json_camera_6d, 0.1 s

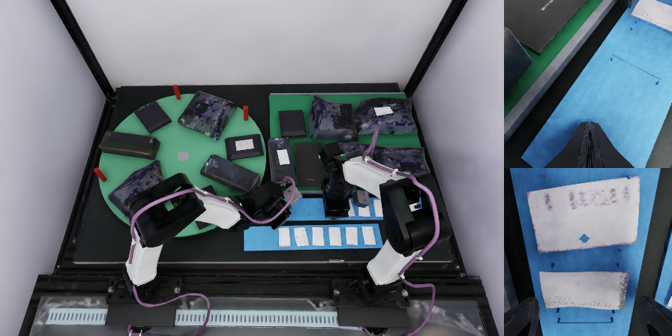R 240 118 1017, 2 52 86, 3 86 -52, 67. L 109 121 1028, 63 1 78, 53 73 -43, 0. Camera 965, -2 -51 -86
{"right": {"position": [0.240, 0.118, 1.017], "rotation": [0.999, -0.032, -0.003, 0.026, 0.855, -0.517], "gripper": 0.067}, "left": {"position": [0.109, 0.121, 1.028], "rotation": [0.571, -0.682, -0.458, 0.525, 0.732, -0.435], "gripper": 0.000}}

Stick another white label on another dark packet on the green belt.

{"right": {"position": [0.245, 0.116, 1.016], "rotation": [1.000, -0.028, -0.012, 0.018, 0.857, -0.514], "gripper": 0.066}, "left": {"position": [0.103, 0.129, 1.033], "rotation": [0.596, -0.678, -0.430, 0.524, 0.734, -0.432], "gripper": 0.000}}
